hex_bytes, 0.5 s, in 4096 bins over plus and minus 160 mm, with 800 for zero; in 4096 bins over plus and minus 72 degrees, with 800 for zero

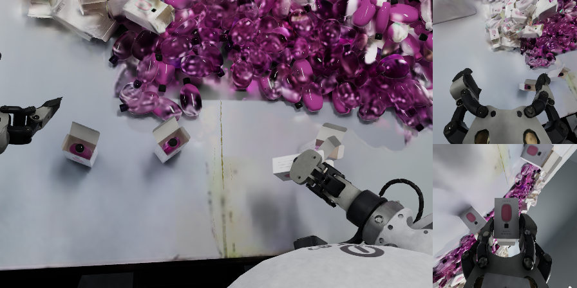R 313 732 117, -52 61 60, -67 -73 16, 51. L -143 645 200, 21 58 79, 97 -2 -25, 120. Camera 854, 21 96 20, 98 -21 0

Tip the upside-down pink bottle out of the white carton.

6CE67E68A80C837A5499A800800800800800800000
